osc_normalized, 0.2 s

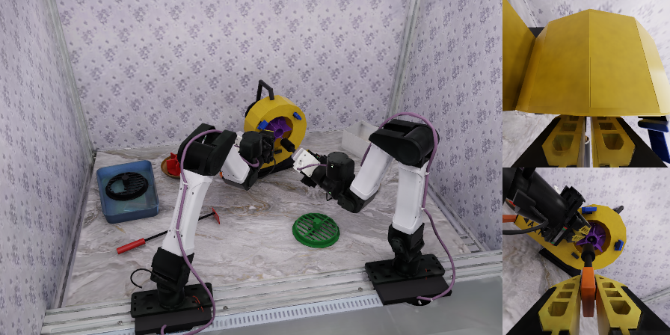R 356 -108 162, 95 32 -4, 24 -64 73, 13. L 482 -34 172, 87 -49 0, 1 1 100, 4. Camera -735 226 941, 80 -13 -58, -16 -99 0

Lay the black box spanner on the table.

[-0.003, -0.001, -0.002, 0.000, 0.000, 0.000, 1.00, 0.000, 0.000, 0.000, 0.000, 0.000, 0.000, 1.00]
